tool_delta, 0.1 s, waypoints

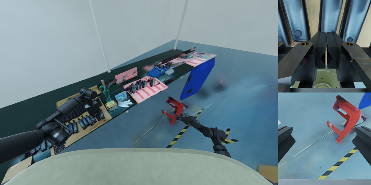R 408 770 493, -1 65 76, 100 -1 3, 78. L -399 777 477, -1 100 0, 78 1 63, 2. Base. Camera 820, 0 68 73, 100 0 0

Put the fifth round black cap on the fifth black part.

R501499500500500500500 L503500504500499500498 B500500501
